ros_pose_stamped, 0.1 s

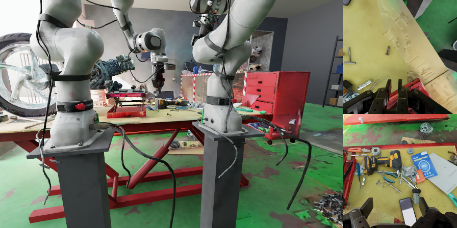R 349 -352 384, 46 1 -89, -1 -100 -2, 90. L 323 -69 144, 1 0 -100, -80 59 -1, 17. Camera -685 87 233, 95 -22 -22, -23 -97 0
right_pose: {position: {x: 0.3493, y: -0.3516, z: 0.3839}, orientation: {x: -0.972, y: 0.008, z: -0.236, w: 0.008}}
right_gripper: {position: 0.0896}
left_pose: {position: {x: 0.3227, y: -0.0692, z: 0.1437}, orientation: {x: -0.451, y: 0.893, z: -0.001, w: 0.007}}
left_gripper: {position: 0.0174}

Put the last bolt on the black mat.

left_pose: {position: {x: 0.3287, y: -0.0964, z: 0.1031}, orientation: {x: -0.388, y: 0.922, z: 0.001, w: 0.002}}
left_gripper: {position: 0.0177}
